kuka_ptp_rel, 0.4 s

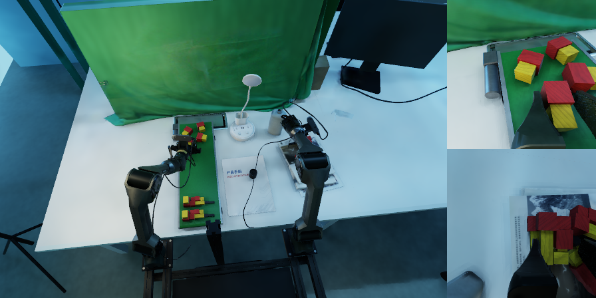R joints 1 118 -88 -34 62 96, 426 -410 75, 8 -51 -85, -99 -16 0, 53. L joints -23 113 -56 -16 -25 14, 488 150 61, 84 -19 -50, -22 -98 0, 45. Camera -173 15 1040, 53 -3 -85, -8 -100 -2

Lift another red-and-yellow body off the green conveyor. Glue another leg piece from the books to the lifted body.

R: PTP_REL {A1 0.00, A2 -0.07, A3 -0.09, A4 0.04, A5 0.07, A6 0.20}
R: GRIP(52.1)
L: PTP_REL {A1 0.10, A2 0.02, A3 0.23, A4 0.66, A5 -0.40, A6 -0.67}
L: GRIP(37.1)
